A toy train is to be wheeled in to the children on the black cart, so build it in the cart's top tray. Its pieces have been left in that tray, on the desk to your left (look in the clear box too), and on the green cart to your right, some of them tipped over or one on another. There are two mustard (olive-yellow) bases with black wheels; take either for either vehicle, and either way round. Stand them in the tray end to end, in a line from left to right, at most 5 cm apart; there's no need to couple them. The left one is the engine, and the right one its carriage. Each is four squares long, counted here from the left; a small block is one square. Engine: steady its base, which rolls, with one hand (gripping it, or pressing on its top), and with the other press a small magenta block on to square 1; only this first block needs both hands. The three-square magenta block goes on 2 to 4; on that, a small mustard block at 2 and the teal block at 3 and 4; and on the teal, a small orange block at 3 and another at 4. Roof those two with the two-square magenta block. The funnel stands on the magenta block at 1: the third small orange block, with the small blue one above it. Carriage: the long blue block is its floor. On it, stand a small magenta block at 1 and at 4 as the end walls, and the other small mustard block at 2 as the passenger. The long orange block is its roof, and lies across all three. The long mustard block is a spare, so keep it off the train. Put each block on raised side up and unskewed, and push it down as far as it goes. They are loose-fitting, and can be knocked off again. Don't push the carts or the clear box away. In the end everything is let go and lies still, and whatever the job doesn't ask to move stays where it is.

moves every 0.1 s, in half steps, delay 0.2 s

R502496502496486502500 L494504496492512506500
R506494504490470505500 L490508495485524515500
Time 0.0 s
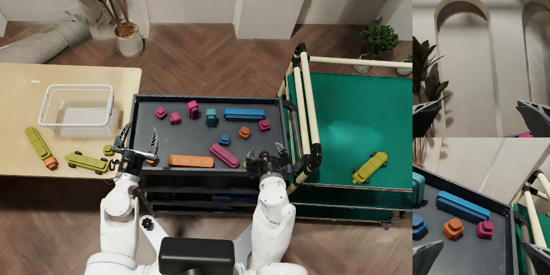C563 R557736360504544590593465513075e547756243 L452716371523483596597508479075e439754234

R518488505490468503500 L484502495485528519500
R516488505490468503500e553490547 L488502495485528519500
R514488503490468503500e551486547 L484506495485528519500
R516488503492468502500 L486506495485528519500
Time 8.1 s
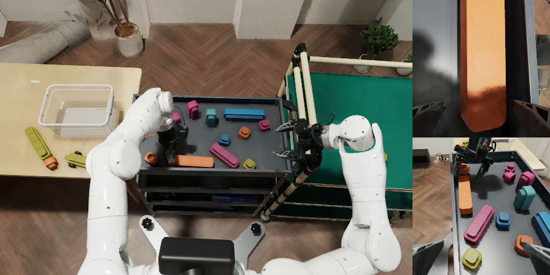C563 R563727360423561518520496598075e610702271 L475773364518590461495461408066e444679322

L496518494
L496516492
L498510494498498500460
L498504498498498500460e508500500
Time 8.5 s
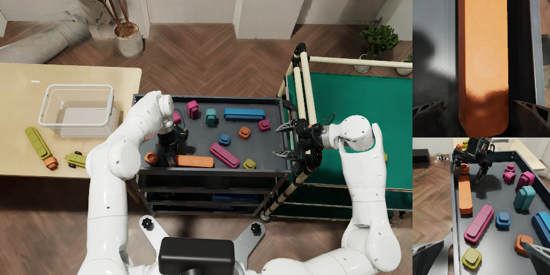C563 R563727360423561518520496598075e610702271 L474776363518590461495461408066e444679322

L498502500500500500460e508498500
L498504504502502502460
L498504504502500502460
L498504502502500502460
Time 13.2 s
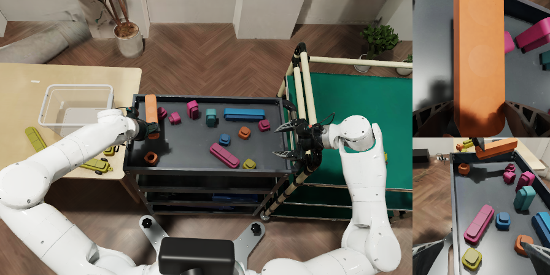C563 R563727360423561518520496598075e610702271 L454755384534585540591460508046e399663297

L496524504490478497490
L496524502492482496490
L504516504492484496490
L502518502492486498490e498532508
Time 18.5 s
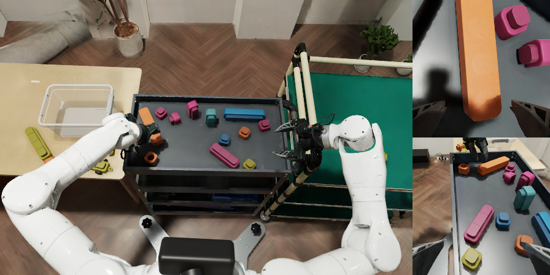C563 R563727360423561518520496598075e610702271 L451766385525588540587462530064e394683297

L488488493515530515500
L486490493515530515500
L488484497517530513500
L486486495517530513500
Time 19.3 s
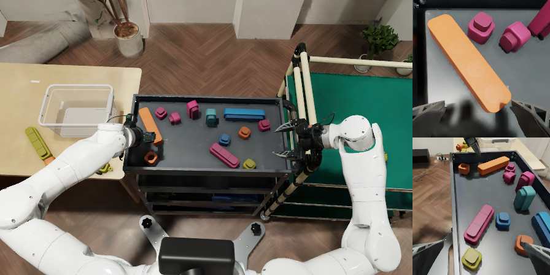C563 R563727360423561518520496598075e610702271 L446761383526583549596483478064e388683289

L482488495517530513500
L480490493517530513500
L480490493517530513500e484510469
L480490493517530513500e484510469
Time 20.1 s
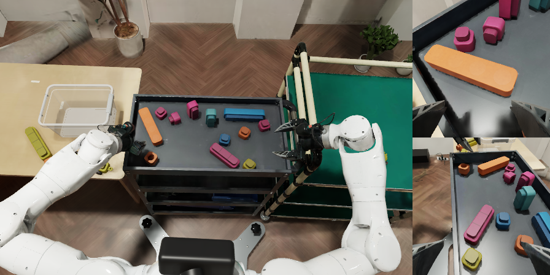C563 R563727360423561518520496598075e610702271 L439757380534576555575513435064e382684278

L476492493517530511500
L476492493517530511500
L476494495517530513500
L476496493517530513500
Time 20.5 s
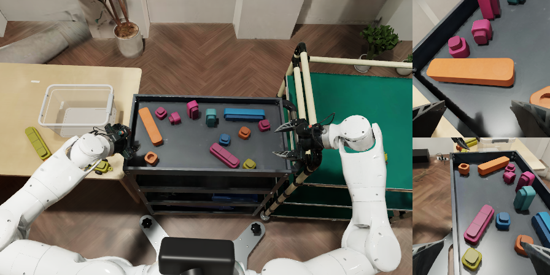C563 R563727360423561518520496598075e610702271 L436755379541573555555529422064e380684273

L476494495517530513500
L476496493517530513500
L476496493517530513500
L476498493515530511500
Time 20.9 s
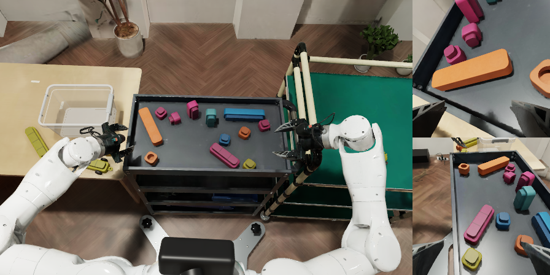C563 R563727360423561518520496598075e610702271 L432754378547570554531544416064e379684270

L476498495515530511500
L476500495517530513500
L478502493517532513500
L477504491515532513500
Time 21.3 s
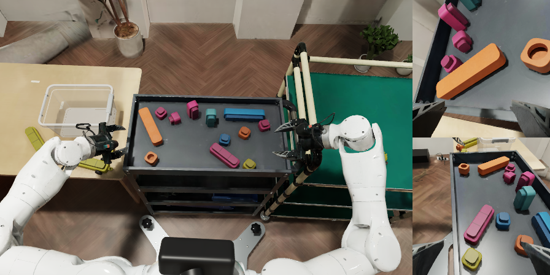C563 R563727360423561518520496598075e610702271 L428753376554567551507557418064e379685269

L478504493513532513500
L480504493515532513500
L480506495515532513500e503510510
L480506495515532513500
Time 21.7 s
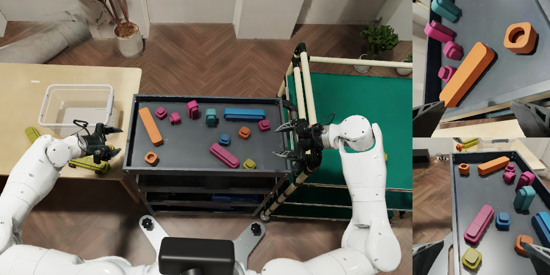C563 R563727360423561518520496598075e610702271 L424753375559567545481566427064e379685270

L479518487511532513500
L481514489513532513500
L484506497515532511500
L484506497515532511500
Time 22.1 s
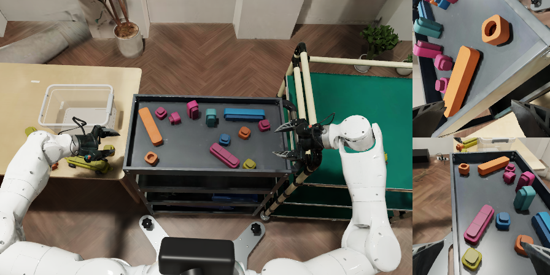C563 R563727360423561518520496598075e610702271 L420754373563568537458570442064e380686273

L484506497515532513500
L484508495513534513500
L482486505515538511500e559392591
L473470511521544517500e554418581
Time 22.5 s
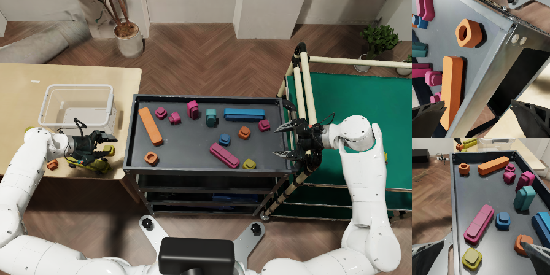C563 R563727360423561518520496598075e610702271 L417759370565570529442571460064e382684278

L462472506523548523500e545448564
L466482500519550523500e539472550
L476494497515544519500
L484506497513536515500
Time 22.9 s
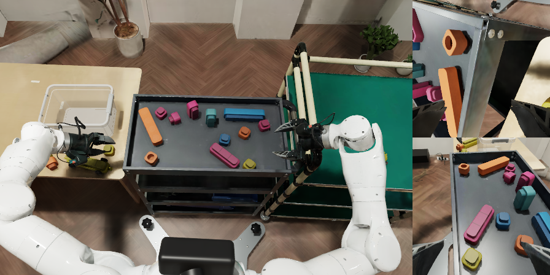C563 R563727360423561518520496598075e610702271 L413758370565573521429568485064e389674289

L482512495511534515500
L482510495511536515500e530502536
L484510497511536513500
L484508497511536515500
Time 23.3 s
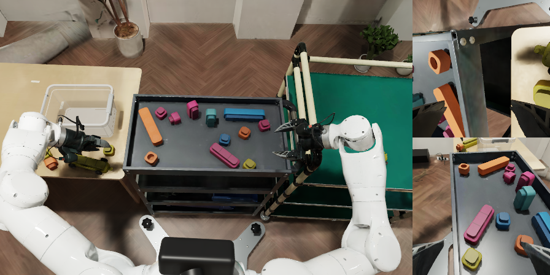C563 R563727360423561518520496598075e610702271 L408758369561578511421560513064e394673296

L484510497511534515500
L482508497511534513500
L482510497511534513500
L482510497509534516500
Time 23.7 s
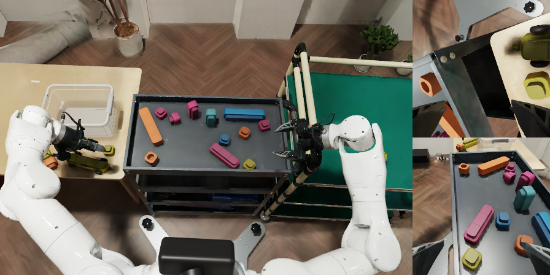C563 R563727360423561518520496598075e610702271 L405760368555583503422550539064e398674301

L484510497509536514500
L484508499511536513500
L482510497509534514500
L482508499509534514500
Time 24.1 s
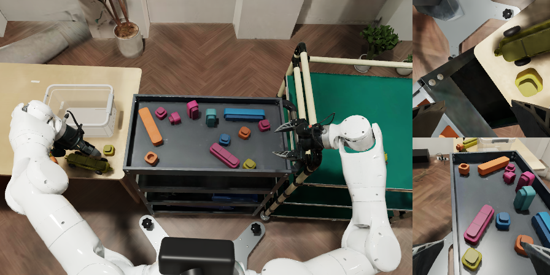C563 R563727360423561518520496598075e610702271 L401762367546589497432538562064e402676304

L482510501511534513500
L482510501511536513500
L484508501509536514500
L486506503511534513500
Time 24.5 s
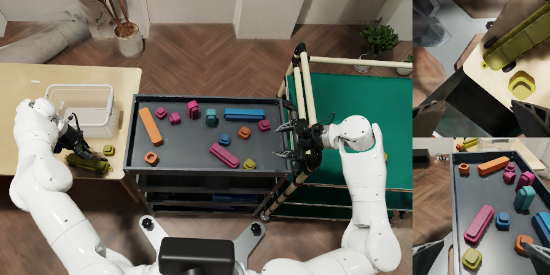C563 R563727360423561518520496598075e610702271 L396764366536593492447527581064e404676306

L486506503511534513500
L486506501509536514500
L486506503509536514500
L488506503511534513500
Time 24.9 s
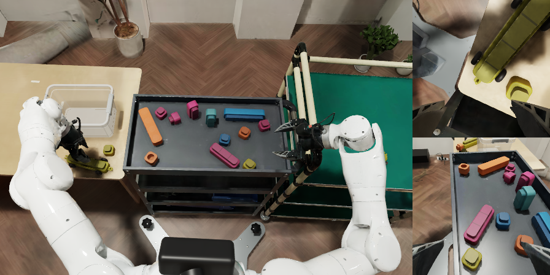C563 R563727360423561518520496598075e610702271 L392766366524597491469517593064e405673306

L488506503511534511500
L490506503511536511500
L494502504506520508500
L498500502504518506500
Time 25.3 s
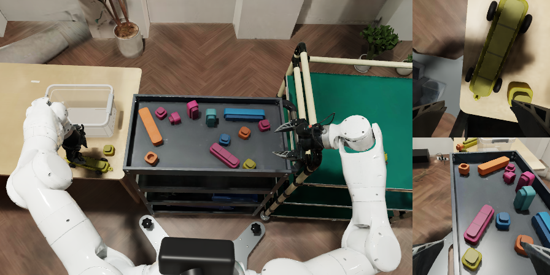C563 R563727360423561518520496598075e610702271 L389768366513599493493508599064e406669306

L492506502507528510500
L496504502506522508500
L496502504506522508500
L492506504509528510500
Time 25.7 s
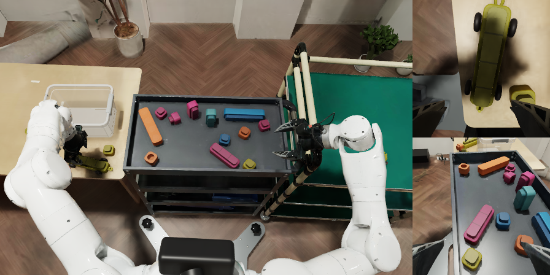C563 R563727360423561518520496598075e610702271 L387770366506600496510504599064e407666306

L496504502506520508500
L502498502502508504500
L502496504
hold
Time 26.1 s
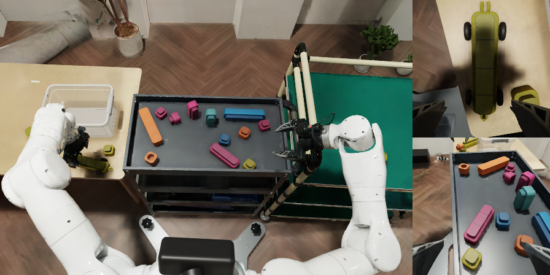C563 R563727360423561518520496598075e610702271 L386771366500600499524501597064e407663305

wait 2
L498530504
L496560504
L498568498
L498568498
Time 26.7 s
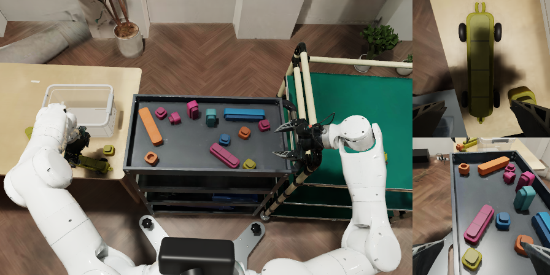C563 R563727360423561518520496598075e610702271 L386774367499600501525499597064e408665306

L498572502
L498566498
L500564496
L502564498500502498500
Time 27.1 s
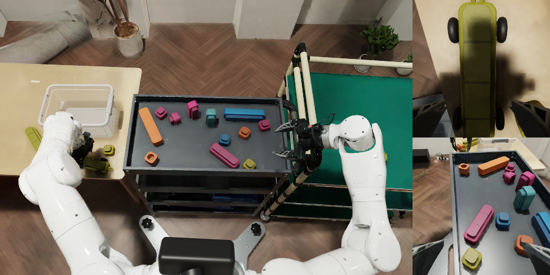C563 R563727360423561518520496598075e610702271 L385787368499600500525500597064e409676310

L502550496
L500532494
L502514500500500500460
L504506500500500500460
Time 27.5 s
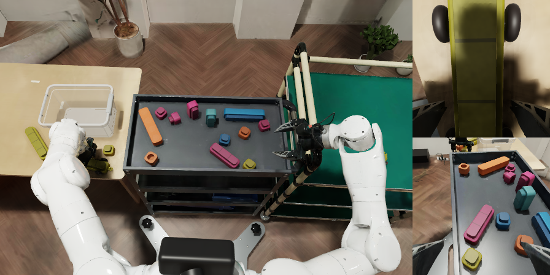C563 R563727360423561518520496598075e610702271 L385798367500600500526500597064e410685312

L502502502500500498460
L502502500500498498460
L502502498500498500460
L502502498500500500460
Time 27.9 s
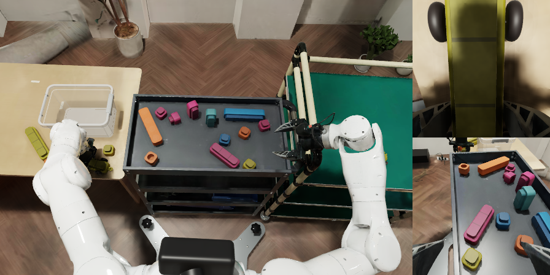C563 R563727360423561518520496598075e610702271 L385799368500600500526500597042e411686312

L502466498
L504430496500500498490
L518396503506498494490
L530388502507496490490
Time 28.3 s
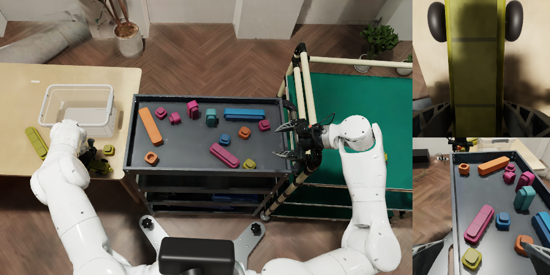C563 R563727360423561518520496598075e610702271 L386796366500600499526501597042e410682311

L546388506505496490490
L555392509506496492490
L573404512504496494490
L583414512502496496490
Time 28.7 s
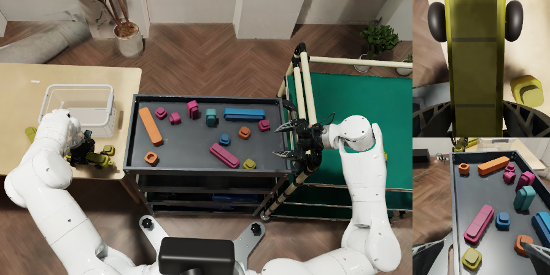C563 R563727360423561518520496598075e610702271 L393775366506600501524497597042e407664305

L583438514
L573458512502500500490
L568468506500498502490
L544478506
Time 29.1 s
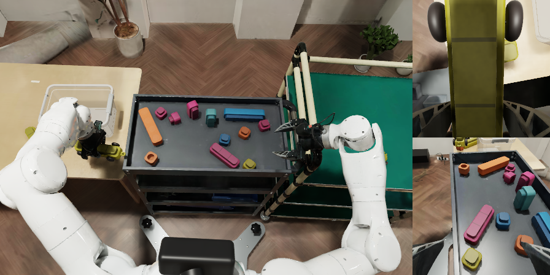C563 R563727360423561518520496598075e610702271 L409761367509600502521496598042e410653302

L546484508500500502490
L560488505500496504490
L577486508
L548490507
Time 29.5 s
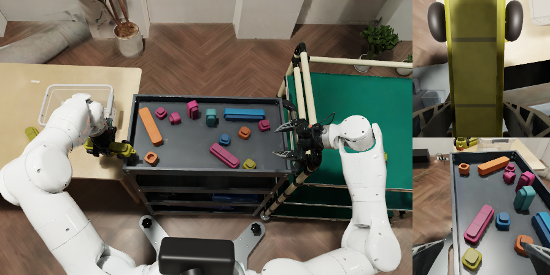C563 R563727360423561518520496598075e610702271 L419758368507600502519497598042e414649302

L546494506500500504490
L560496507498496506490
L579496508
L548498503e519500509
